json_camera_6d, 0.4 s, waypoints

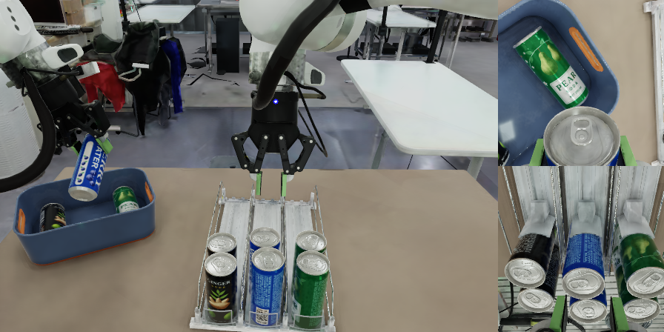R 37 37 628, -3 97 22, 100 5 -6, 33. L -315 -29 760, 36 77 52, 92 -22 -32, 53. Camera 558, 1 -87 -49
{"right": {"position": [0.037, 0.037, 0.628], "rotation": [0.068, -0.222, 0.973, 0.997, 0.048, -0.059], "gripper": 0.033}, "left": {"position": [-0.315, -0.029, 0.760], "rotation": [0.131, -0.592, 0.795, 0.922, -0.222, -0.318], "gripper": 0.053}}

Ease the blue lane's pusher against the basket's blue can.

{"right": {"position": [0.032, 0.131, 0.685], "rotation": [0.062, -0.187, 0.980, 0.997, 0.046, -0.054], "gripper": 0.034}, "left": {"position": [-0.258, -0.016, 0.729], "rotation": [0.355, -0.806, 0.475, 0.739, -0.070, -0.670], "gripper": 0.013}}
